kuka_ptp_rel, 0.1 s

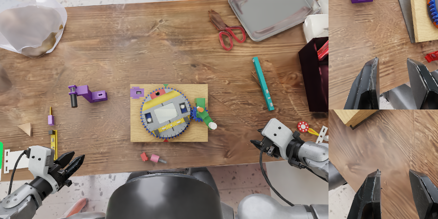R joints -62 -109 117 -14 59 -23 21, 175 -255 93, 40 44 -80, 76 -65 3, 31. L joints -5 125 -88 -32 -94 -46 -24, 147 240 116, 62 -44 -65, -28 -90 34, 31. Camera 106 9 737, 24 -1 -97, -5 -100 0

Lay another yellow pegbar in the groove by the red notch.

R: GRIP(31.6)
L: PTP_REL {A1 0.14, A2 0.02, A3 -0.63, A4 0.36, A5 -1.08, A6 0.05, A7 1.30}
L: GRIP(32.2)
